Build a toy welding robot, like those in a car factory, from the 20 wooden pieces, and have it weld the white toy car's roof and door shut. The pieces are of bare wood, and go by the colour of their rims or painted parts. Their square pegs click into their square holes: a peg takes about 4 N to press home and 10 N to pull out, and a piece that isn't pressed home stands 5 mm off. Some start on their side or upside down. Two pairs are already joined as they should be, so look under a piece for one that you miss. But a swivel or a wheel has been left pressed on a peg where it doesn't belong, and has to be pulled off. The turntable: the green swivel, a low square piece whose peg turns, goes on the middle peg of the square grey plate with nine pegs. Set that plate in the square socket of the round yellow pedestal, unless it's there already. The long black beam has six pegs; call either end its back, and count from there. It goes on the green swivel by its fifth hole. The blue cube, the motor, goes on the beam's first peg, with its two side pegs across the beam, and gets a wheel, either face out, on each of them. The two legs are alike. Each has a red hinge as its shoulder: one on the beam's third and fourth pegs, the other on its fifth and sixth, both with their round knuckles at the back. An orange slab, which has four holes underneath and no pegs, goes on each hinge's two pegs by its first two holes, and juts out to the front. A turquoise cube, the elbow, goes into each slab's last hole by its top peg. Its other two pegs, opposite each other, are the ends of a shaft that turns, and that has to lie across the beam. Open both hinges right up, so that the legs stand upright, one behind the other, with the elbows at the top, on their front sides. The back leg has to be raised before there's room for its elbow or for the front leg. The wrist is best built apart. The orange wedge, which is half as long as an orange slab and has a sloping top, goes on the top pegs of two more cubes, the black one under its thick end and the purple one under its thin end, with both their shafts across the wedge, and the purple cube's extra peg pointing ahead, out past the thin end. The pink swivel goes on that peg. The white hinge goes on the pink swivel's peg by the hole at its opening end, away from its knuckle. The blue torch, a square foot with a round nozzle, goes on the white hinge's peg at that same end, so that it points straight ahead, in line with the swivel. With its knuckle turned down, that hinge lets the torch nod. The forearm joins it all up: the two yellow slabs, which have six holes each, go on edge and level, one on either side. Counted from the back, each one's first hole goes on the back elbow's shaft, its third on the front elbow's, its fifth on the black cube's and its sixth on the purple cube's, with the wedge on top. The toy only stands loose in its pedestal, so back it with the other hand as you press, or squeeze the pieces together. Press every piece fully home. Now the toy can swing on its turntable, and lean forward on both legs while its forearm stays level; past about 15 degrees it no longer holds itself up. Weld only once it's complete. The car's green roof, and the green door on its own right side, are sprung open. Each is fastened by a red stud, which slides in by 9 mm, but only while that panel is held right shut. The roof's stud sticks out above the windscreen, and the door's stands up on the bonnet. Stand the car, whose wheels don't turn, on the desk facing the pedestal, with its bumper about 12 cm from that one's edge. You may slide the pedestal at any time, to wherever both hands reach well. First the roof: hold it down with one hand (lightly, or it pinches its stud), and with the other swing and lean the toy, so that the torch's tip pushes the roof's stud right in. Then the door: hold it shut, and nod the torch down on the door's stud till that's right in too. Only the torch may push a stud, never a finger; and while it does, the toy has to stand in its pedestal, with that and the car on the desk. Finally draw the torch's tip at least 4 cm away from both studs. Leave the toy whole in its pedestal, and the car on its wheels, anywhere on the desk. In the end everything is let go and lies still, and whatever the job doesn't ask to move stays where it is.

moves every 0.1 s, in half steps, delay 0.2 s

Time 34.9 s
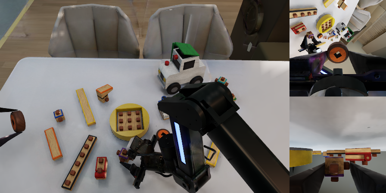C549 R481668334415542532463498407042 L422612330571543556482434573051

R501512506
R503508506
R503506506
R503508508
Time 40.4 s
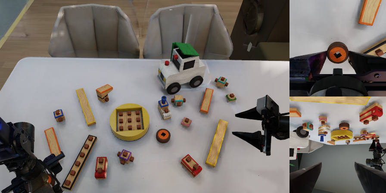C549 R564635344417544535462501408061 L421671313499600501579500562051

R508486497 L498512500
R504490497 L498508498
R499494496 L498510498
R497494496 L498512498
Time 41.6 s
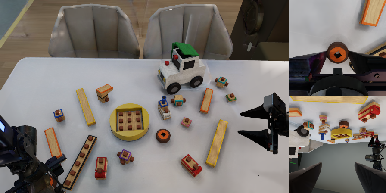C549 R567633343416543534462498407061 L421675313499600502579500562051

hold
L500500498498502502521
L500500498498502502521
L500500498498500502518
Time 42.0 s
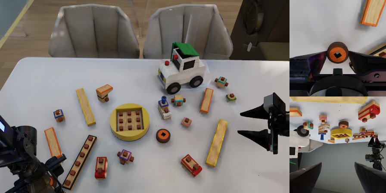C549 R567633343416543534462498407061 L421675313499600502579500562052

hold
hold
hold
hold
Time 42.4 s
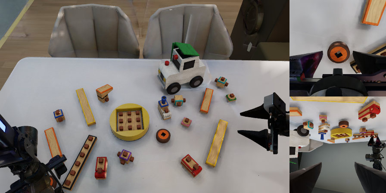C549 R567633343416542534462498408061 L421675312498600501579501562071

L500482502
L500466500
L502452518506502503500
L501448534509506505500
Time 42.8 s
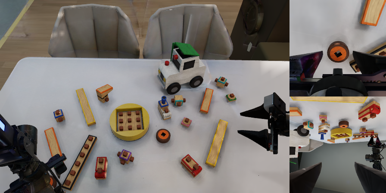C549 R567633343416542534462498408061 L421673313498600501579501562071

L500456557513506508500
L499466568515508508500
L498472572515508510500
L498484546509504505500
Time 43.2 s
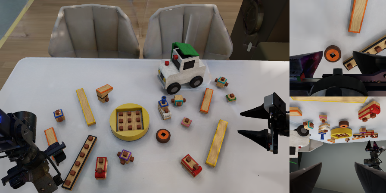C549 R567633343416542534462498408061 L421664321494599508581500559071

L498488548511504508493
L496488562513506508493
L497484580519508511495
L497490554513506508500
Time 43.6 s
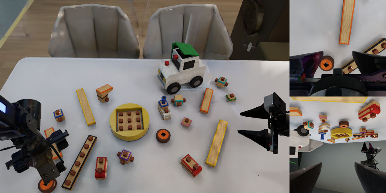C549 R567633343416542534462498408061 L421661331490598516583500556067

L497494552511506508494
L495494566513506510494
L495492582519508511500
L495494556513506508500
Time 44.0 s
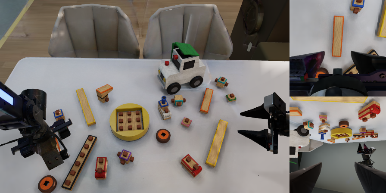C549 R567633343416542534462498408061 L420660343486596524585499553061

L495498556513506508500
L495502568515508510500
L495500580519510511500
L495498556515506508500
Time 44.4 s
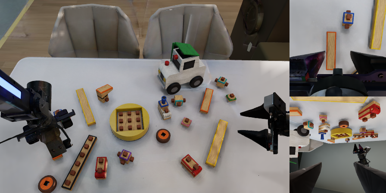C549 R567633343416542534462499408061 L420659354482593532587500549059

L492504545511504508500
L492512545509504507500
L494512548511506506500
L495508540509504505500
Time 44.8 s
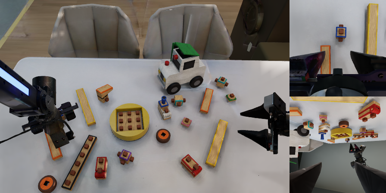C549 R567633343416542534462499408061 L419661364479590539589500546059

L495506534509504505500
L497504526507502505500
L495506520
L494508517
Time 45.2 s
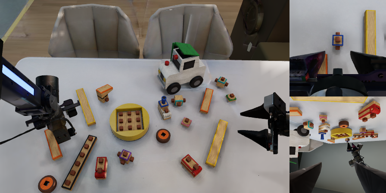C549 R567633343416542534462499408061 L418663370478588543590500545059

L494510515
L494512513
L492510515
L494506513
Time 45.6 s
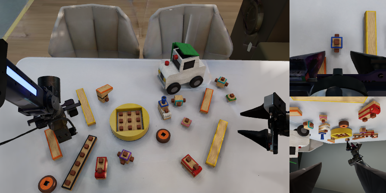C549 R567633343416542534462499408061 L418665372478587544590501544059

L497502510
L497500508
L495498507
L495498507
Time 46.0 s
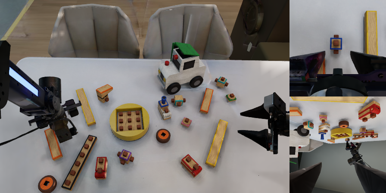C549 R567633343416542534462499408061 L418666373478587544590501544059

L497498506
L497500504
hold
hold
hold
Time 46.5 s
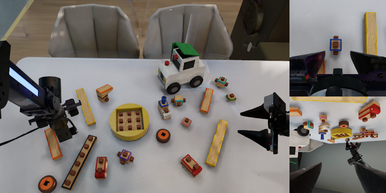C549 R567633343416542534462499408061 L418666373478586545590501544059

hold
L497508506
L494516511
L495514507
L495512505
L497512508
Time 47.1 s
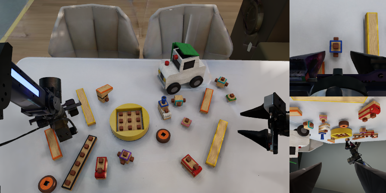C549 R567633343416542534462499408061 L417668375477586545590501544059

L497514508
L499512508
L499508506
L499508506
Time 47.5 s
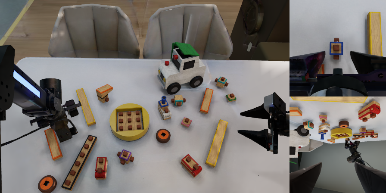C549 R567633343416542534462499408061 L416670376477586545590501544059

L499510506
L499508504498502498460
L502504500498502498460
L502502498500502498460
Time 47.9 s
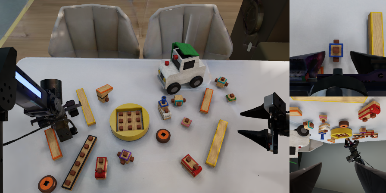C549 R567633343416542534462499408061 L416672377477586545590501544059

L504502499500502498470
L504504497498502498469
L504504497498500498469
L504504497
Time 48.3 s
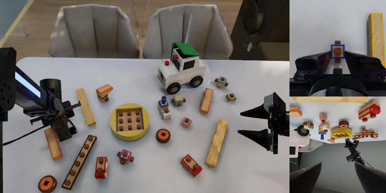C549 R567633343416542534462499408061 L415672378477586545590501544031

L504502499
L502502498
L502502498
L504502499
L504502499
hold
L500484498
L501468496
L497458490503494496490
L493456489507488495490
L496464483510480485490
L494472481511472477490
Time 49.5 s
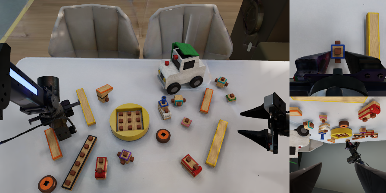C549 R567633343416542534462499408061 L416668375480588544590498544031

L494474481514468474490
L497472479514466474490
L499472478514466474490
L499474480514466474490
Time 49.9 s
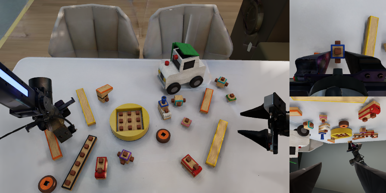C549 R567633343416542534462499408061 L417665370486589544582485556031

L497476479514466472490
L497478479514466472490
L497478477512468471490
L499478478512468471490
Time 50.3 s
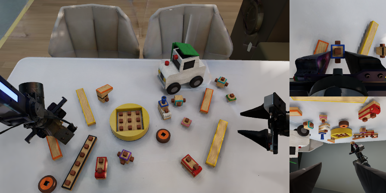C549 R567633343416542534462499408061 L418662362494588546561466572031

L499478480512468471490
L498478482512466471490
L497478479512466471490
L497480477512468471490
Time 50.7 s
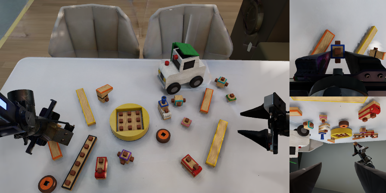C549 R567633343416542534462499408061 L419661356501587549541455580031

L499480478512468471490
L498480482512468471490
L498480482512468469490
L497482477510468469490
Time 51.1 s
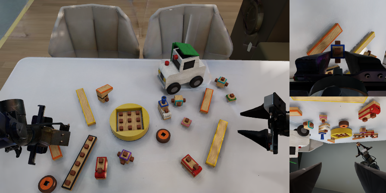C549 R567633343416542534462499408061 L420659348508585553511447584031

L499482478510470469490
L499482480510470469490
L499480480510470469490
L497480477510470469490
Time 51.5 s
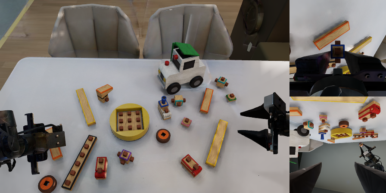C549 R567633343416542534462499408061 L420658342514582556487445583031

L499482476510470469490
L499484476510472469490
L499484478510472467490
L497484479510472467490
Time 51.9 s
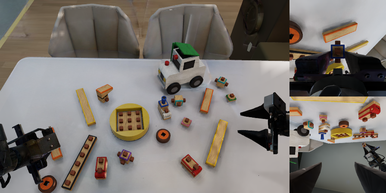C549 R567633343416542534462499408061 L422657335520576562457450575031

L497486475510472467490
L498486473508474469490
L498488473508474469490
L499488476508476467490
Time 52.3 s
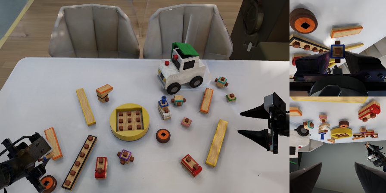C549 R567633343416542534462499408061 L423656328525569568434461564031

L498490473508476467490
L498490471508476467490
L498494471508476467490
L497494475508478467490
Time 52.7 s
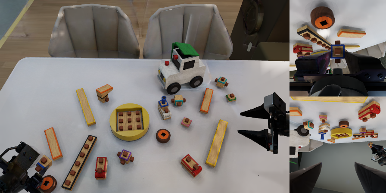C549 R567633343416542534462499408061 L424656321529562573417478551031

L497498477508480471490
L497500477507484475490
L496508487508490487490
L495512495506496499490
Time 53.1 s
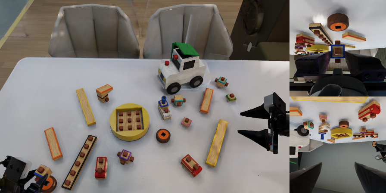C549 R567633343416542534462499408061 L425657315531554578408498538031

L494510501505500505490
L494506501505500507490
L494506503503500506490
L493508505503500506490
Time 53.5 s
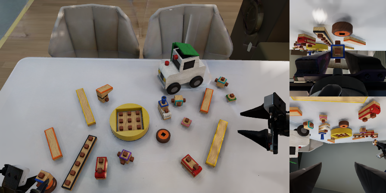C549 R567633343416542534462499408061 L425660313532551580406504535031

L491510505503500506490
L494508503503500506490
L493502505503500506490
L493496505503500506490
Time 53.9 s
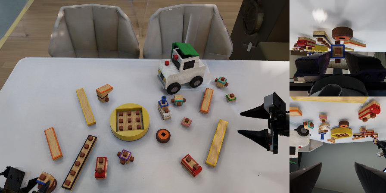C549 R567633343416542534462499408061 L425663312532551580406504535031

L491494505503500506490
L494494503503500506490
L494496503503500506490
L494494503503500506490
L496496503
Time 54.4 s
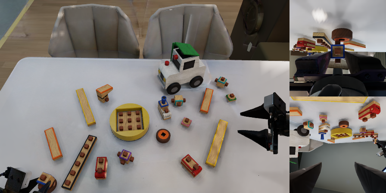C549 R567633343416542534462499408061 L425664313532551580406503535031

L496498501
L496500501
hold
hold
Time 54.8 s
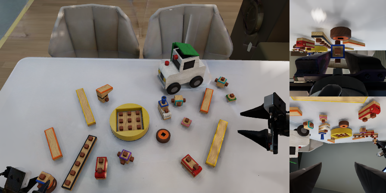C549 R567633343416542534462499408061 L424663313531550581406501535031

hold
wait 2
L496498497
L493498495502498500490
L497500494
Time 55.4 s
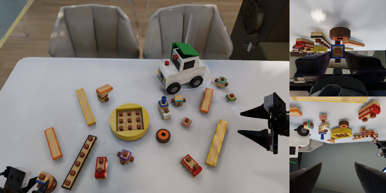C549 R567633343416542534462499408061 L424663313531551581406501535031

L503500496
L504498499
L504498501
L506498501
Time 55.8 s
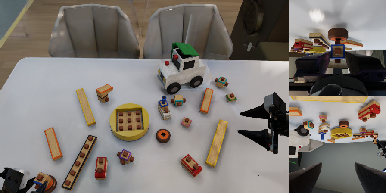C549 R567633343416542534462499408061 L423663312529551581406499534031

L506498501
L504498501
hold
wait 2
L502500498
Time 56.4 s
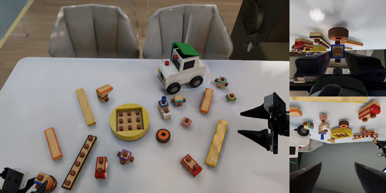C549 R567633343416542534462499408061 L423663312529550581406500534031

L503502496500502498490
L500504498
L500504500
L498508502
L496510501
L498510500
